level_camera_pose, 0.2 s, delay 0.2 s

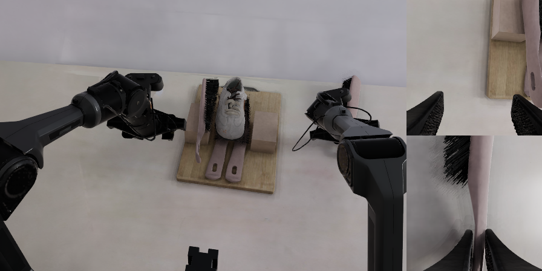R 381 855 699, 53 79 31, 85 -49 -20, 10. L -105 726 604, 16 92 36, 98 -12 -14, 60. Camera 885, 0 77 64, 100 0 0
R595714425553579531585451480010 L474681401516592536598488486060

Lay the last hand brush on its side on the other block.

R596710425551580532586452481000 L445679393515585550597497476088
